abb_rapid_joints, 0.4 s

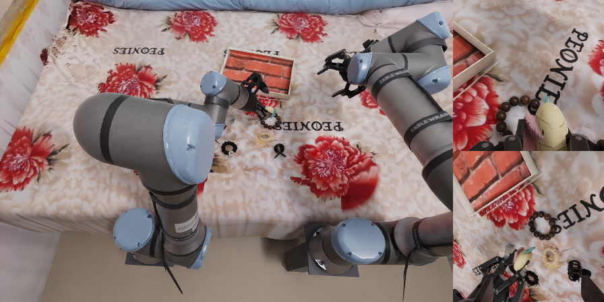R joints -87 -88 -110 -64 126 41, 487 -258 266, 9 59 -80, -56 -64 -53, 88. L joints -101 -104 -126 -14 55 38, 478 -79 119, 24 -63 -74, -86 -49 14, 36. Camera -124 43 932, 46 2 -89, 5 -100 0
T_ROB_R: MoveAbsJ [-87.5,-87.8,-109.9,-63.8,126.3,40.6], vmax, fine, tool0;
T_ROB_R: g_MoveTo 87.5;
T_ROB_L: MoveAbsJ [-100.7,-104.1,-126.0,-14.2,55.1,38.1], vmax, fine, tool0;
T_ROB_L: g_MoveTo 36.4;

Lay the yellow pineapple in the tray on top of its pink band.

T_ROB_R: MoveAbsJ [-89.9,-108.8,-112.5,-42.5,150.2,61.6], vmax, fine, tool0;
T_ROB_L: MoveAbsJ [-98.9,-120.2,-120.0,15.0,36.1,-9.4], vmax, fine, tool0;
T_ROB_L: g_MoveTo 5.4;
